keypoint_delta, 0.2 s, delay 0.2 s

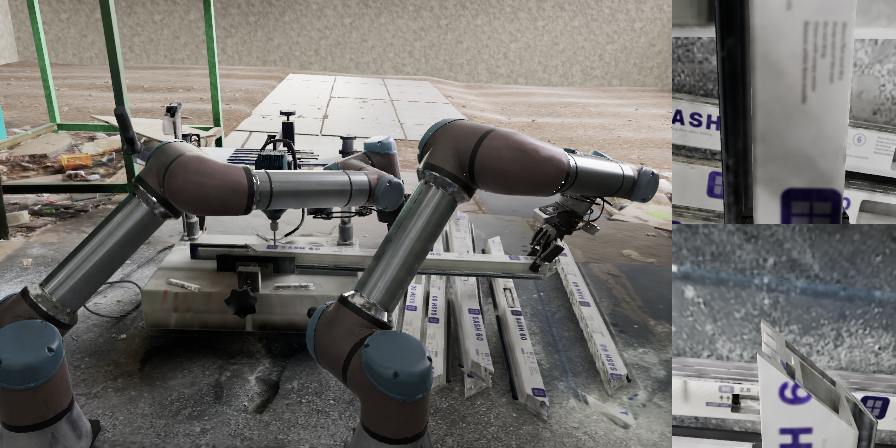R 518 627 1305, -44 90 0, -3 -2 -100, 41. L 177 619 1316, 23 97 0, 3 0 100, 42. Camera 772, 1 37 93, 100 -1 0

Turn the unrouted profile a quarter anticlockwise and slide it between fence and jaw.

R477499500497498462500500542 L491497500471506460473505540
